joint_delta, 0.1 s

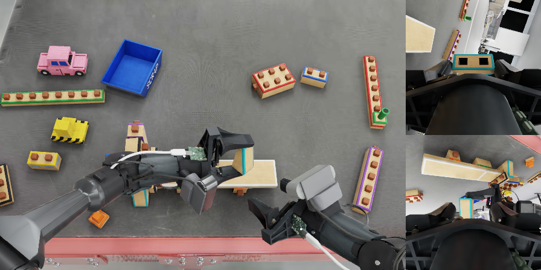R joints 12 41 -33 35 38 -30, 209 -156 192, 62 53 -58, -51 83 21, 56. L joints -34 102 -60 66 -45 28, 295 -110 174, 21 -96 -19, 27 -13 95, 63. Camera -6 -4 840, 46 -5 -88, -4 -100 3

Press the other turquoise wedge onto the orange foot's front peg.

R506525497520500499499 L506505528511434513459
